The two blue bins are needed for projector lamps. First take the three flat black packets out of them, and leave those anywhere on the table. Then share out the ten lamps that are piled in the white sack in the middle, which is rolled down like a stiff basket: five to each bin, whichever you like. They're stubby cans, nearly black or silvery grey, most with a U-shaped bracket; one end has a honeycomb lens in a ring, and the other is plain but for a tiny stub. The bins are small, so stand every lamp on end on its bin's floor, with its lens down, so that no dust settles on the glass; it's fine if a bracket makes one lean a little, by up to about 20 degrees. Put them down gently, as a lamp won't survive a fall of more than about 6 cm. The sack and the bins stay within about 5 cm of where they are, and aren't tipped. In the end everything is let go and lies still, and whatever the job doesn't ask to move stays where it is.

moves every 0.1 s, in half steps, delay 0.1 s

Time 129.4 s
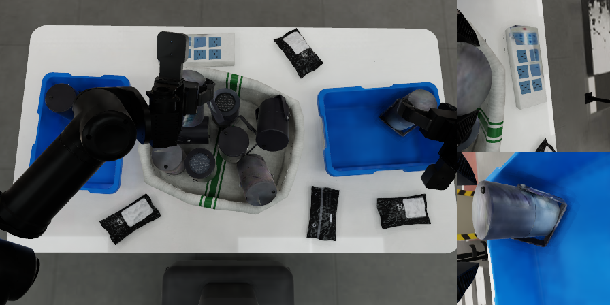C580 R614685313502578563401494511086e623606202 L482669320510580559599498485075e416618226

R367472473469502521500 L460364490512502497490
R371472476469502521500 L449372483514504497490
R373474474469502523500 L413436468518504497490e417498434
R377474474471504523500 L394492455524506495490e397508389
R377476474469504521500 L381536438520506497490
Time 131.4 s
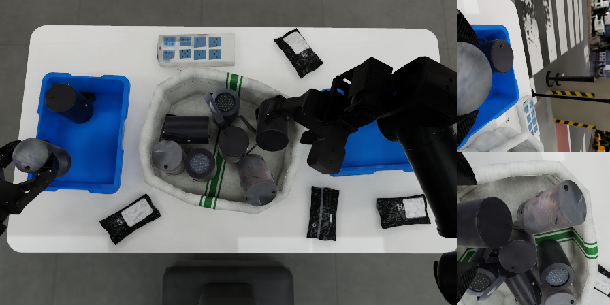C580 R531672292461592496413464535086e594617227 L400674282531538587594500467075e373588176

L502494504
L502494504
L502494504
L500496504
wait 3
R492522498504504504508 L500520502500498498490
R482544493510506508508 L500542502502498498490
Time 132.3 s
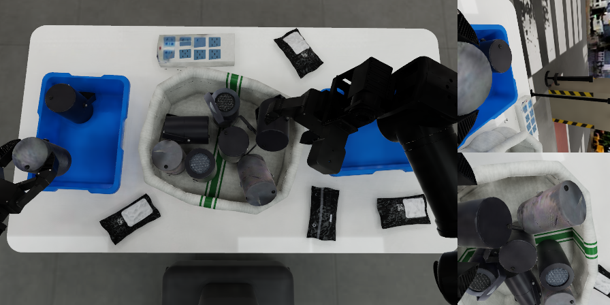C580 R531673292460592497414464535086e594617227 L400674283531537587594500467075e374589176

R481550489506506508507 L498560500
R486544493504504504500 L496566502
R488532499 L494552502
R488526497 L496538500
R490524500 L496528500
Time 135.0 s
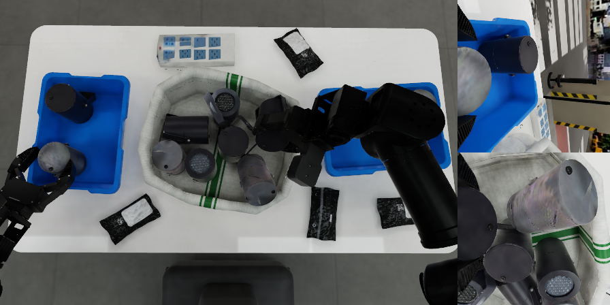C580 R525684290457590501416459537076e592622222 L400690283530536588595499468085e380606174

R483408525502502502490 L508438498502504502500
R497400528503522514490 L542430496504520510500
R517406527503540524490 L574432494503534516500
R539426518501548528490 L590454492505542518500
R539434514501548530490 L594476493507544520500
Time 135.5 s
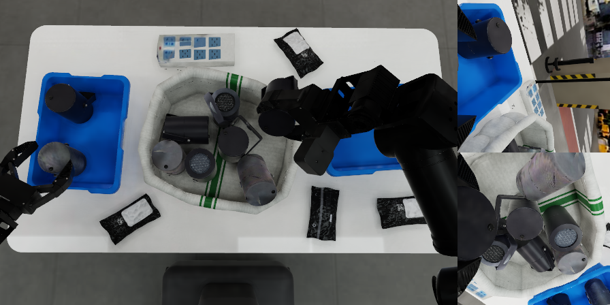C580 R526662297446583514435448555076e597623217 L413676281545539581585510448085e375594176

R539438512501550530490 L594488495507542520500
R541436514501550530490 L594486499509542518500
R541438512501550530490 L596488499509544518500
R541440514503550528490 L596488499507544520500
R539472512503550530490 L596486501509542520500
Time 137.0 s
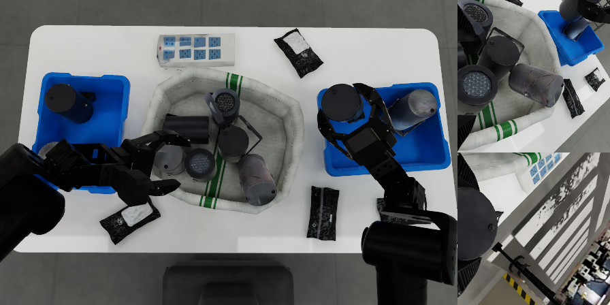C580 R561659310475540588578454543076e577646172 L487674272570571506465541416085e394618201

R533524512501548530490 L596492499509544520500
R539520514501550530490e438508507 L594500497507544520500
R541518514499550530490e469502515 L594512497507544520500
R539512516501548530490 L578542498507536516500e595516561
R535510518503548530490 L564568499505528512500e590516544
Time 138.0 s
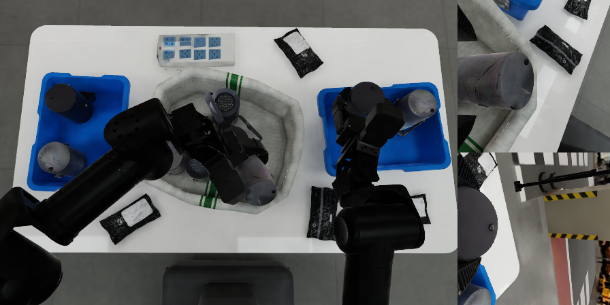C580 R580670315533543584593501463076e564648179 L517689270548586481421532448085e426624225

R504496506e510500506
R502494504
R498494504
R498494504
R498494504
R500496502
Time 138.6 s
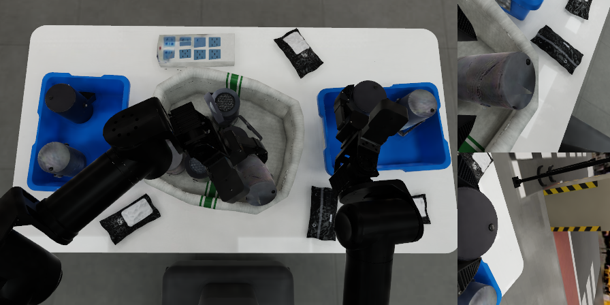C580 R580669316533543584593502462076e565648181 L516689270548586481421532448085e426624226

hold
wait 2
R502522502 L512520495500502500508
R504546504500500498490 L523542487498502500508
R502576500 L523550483498502502507
R498588498e534498500 L517546487
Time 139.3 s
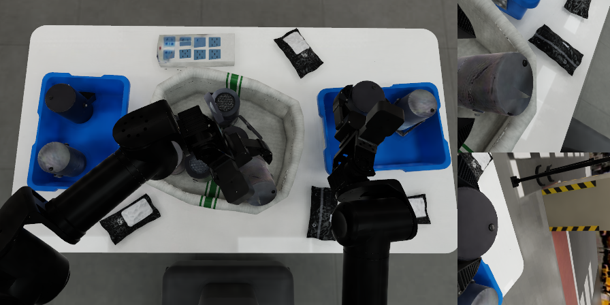C580 R581674317534541585593502462076e565648181 L520694269548585480421533449091e429625226

R498576494e542496502 L515536489
R500554494 L510528490
R498532500 L510526492
R498528500e526496509 L510526492
R498526500e533494512 L504516494
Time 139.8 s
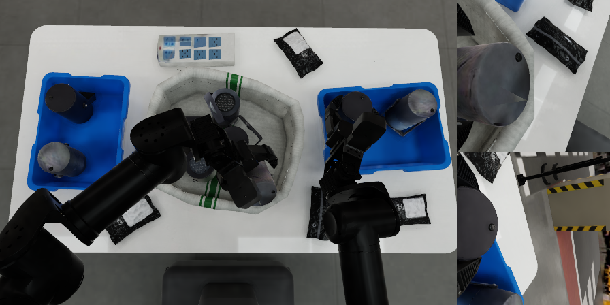C580 R581689316534542584592502462076e571647181 L524702267548586480421532449093e434627226

R500526500 L500506496
R498516500
R500506500
hold
hold
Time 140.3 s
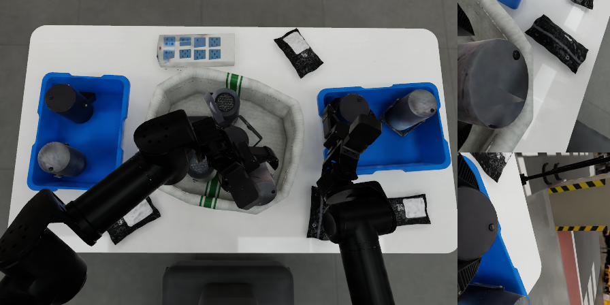C580 R581692316534542584593501462076e574647183 L524702267548586480420532449093e435627226

hold
R500502500500500500514 L500502498500500500460
R500502500500500500511 L500502500500500500460
R500502500500500500509 L500500500500500500460
R498502498e534492510 L500500500500500500460
R498482498e544490508 L500484500500500500460
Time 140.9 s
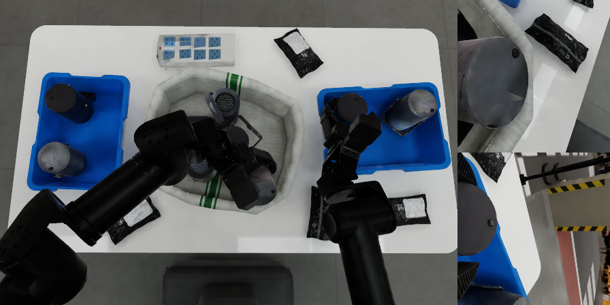C580 R581692316534542584593502462085e575647182 L524703267547586480420532449075e435627226

R500464500 L500466500500500500460
R480434493502492496500 L502438502
R469414484504484494500 L502418504
R431412471511464489500e572478463 L505398526506498496490
R402418457513450483500e586470458 L506384546510494496490
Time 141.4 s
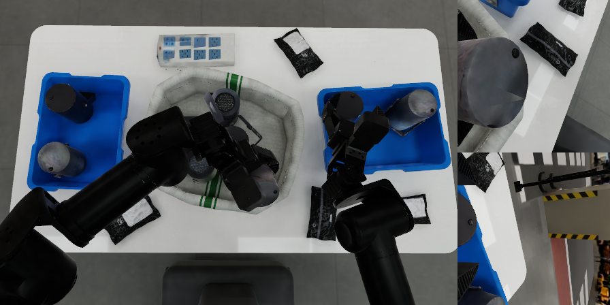C580 R575674315524536590597497475086e587643180 L524688267547586480420531448075e431625227

R388428447513444479500 L506388572514490495490
R390426449513444479500 L510398587516490495490
R390428449513444481500 L509424605518486495490
R390428449513444481500 L512442617522484493490
R394430447511446481500 L506448614520484495490
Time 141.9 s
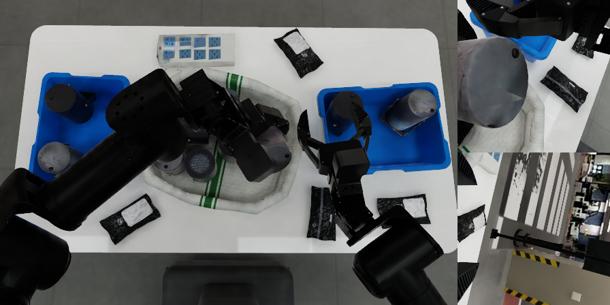C580 R547654303482523596594477524086e605634175 L526667290551586498428542445075e432618233

R396430449511446481500 L507440608518486497490
R398446449507452488500 L514434591516488495490
R500500500500500500500 L500500500500500500490
R500500500500500500500 L500500500500500500490
R498526494494492496500 L497524484
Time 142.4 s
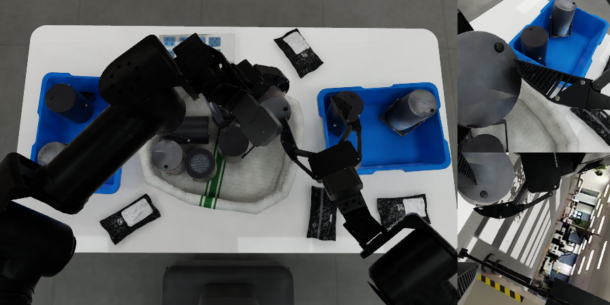C580 R539644300467519592586465538086e613628177 L523665300549587506430543443075e435613236

R490508492498492500500 L506496500
R502510496 L502496500
R500510496e496502494 L502496500
R500508496e496504496 L502496500
R498508496 L502496502
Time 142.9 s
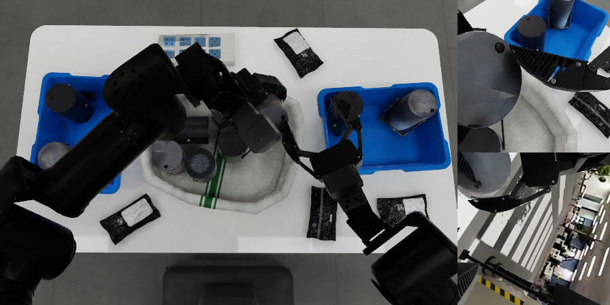C580 R538644300463519591584464541086e614627177 L524665300550587507430544443075e434615236

R498506496 L500496502
R498506496
R498504496
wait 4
R498498500502490502508 L504492504498492500490
R494496500506480506508 L506486508496486502490
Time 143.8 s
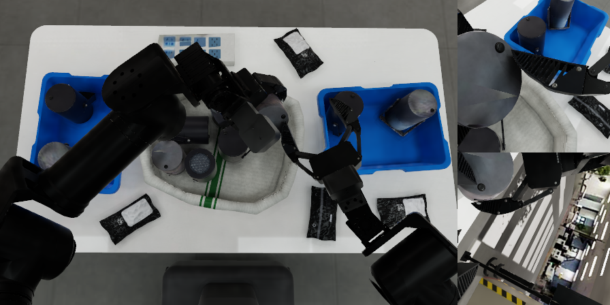C580 R536645298460519590583466544087e614627177 L524664301550586508432544442075e435615236

R500498504511468511506 L508478510492478502490
R500496504513458513500 L509474514490470502490
R506500508513454513500 L511470517488468501490
R502494510515452515500 L513470517488468501490e521486513
R502498510515454515500 L509476514492474502490e515482513
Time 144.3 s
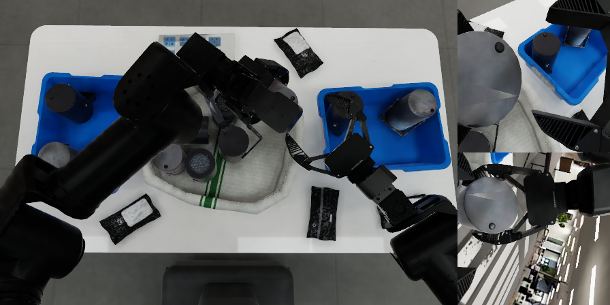C580 R534643297429504570566469569094e615625181 L526658305547588511448538424075e437615236

R500498510513456515500 L508480510496482504490
R501498512511466511500 L506492502496492502490
R501496512510476508500 L504498498
R500498508504490504500
R502500508 Le496492504
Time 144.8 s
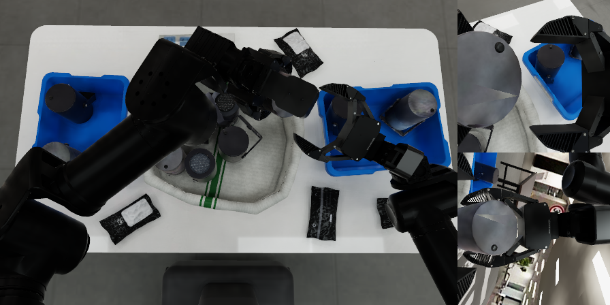C580 R533642298410489543544467584094e606631194 L528654307545588513456535417075e440612238

Le496492504
L494502502
hold
hold
hold
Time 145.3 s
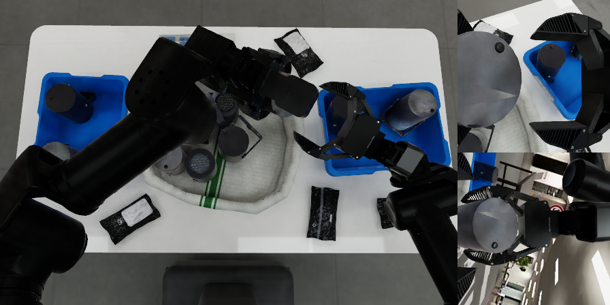C580 R533642298410489543544468584094e605631195 L527655307544589513456534417075e439612238

hold
hold
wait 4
R486486501
R474472505502498500500
R468476506
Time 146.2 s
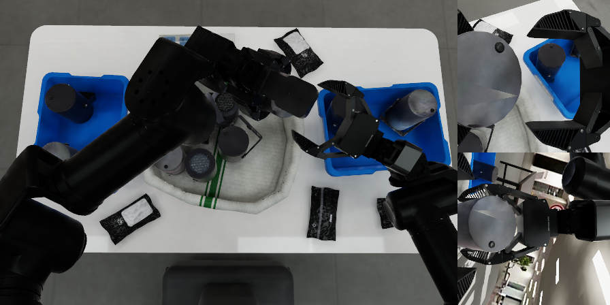C580 R531639299410489543544467584094e605631195 L527655307544589513456534417075e439612238

R469490513
R471496511
R475496511
R477498511
R478498509
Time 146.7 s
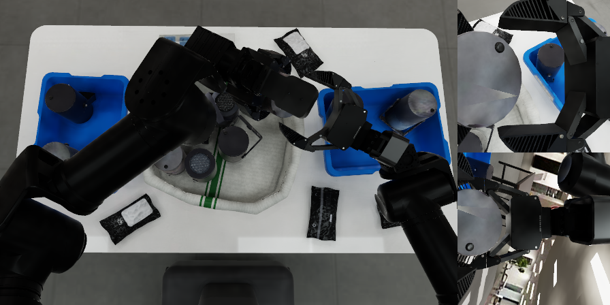C580 R524638302410489542543466584094e602632198 L527655307544589513456534417075e439612238

R488500505
R494502502
hold
hold
R498500500500500500460
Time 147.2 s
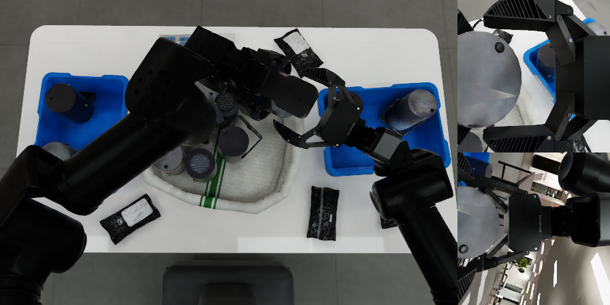C580 R523638303410489542543467584094e601632199 L527655307544589513456534417075e439612238

R498500500500500500460
R498500500500500500460
R500500500500502500460
R500500500500502500460
R502500500500500500460
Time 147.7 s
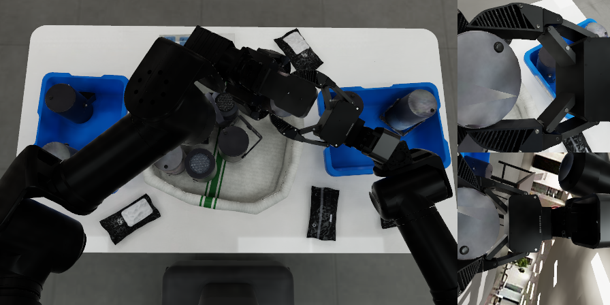C580 R522638303410489542543467584076e601632199 L527655307544589513456534417075e439611238

hold
hold
R500500500 L502500500500500500519
L502502500500500500519
L502500500500500500517
